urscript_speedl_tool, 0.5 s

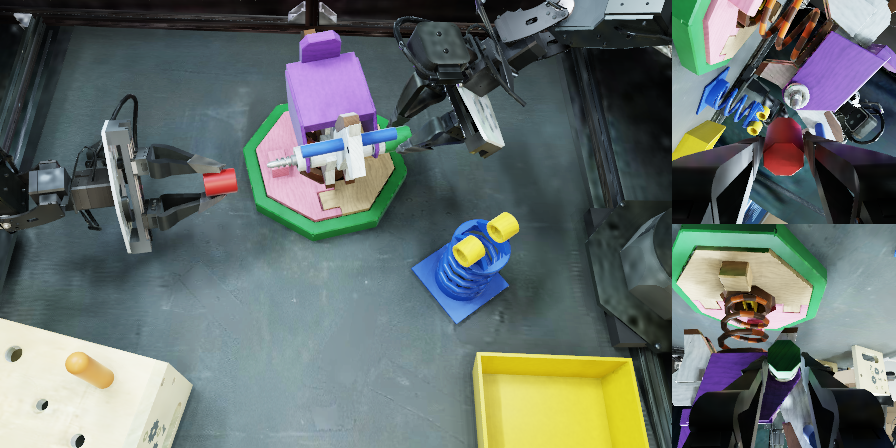R 101 560 390, -68 72 -15, 26 5 -96, 26. L -112 568 325, 97 8 22, -6 -82 56, 26. Camera 699, 4 90 44, 100 -5 0

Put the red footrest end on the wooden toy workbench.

speedl(in_tool([0.000, 0.000, 0.000, 0.00, 0.00, 0.00]), a=5) # right
rq_move(255) # right
speedl(in_tool([-0.025, -0.068, -0.022, 0.63, 0.11, 0.35]), a=5) # left
rq_move(255) # left
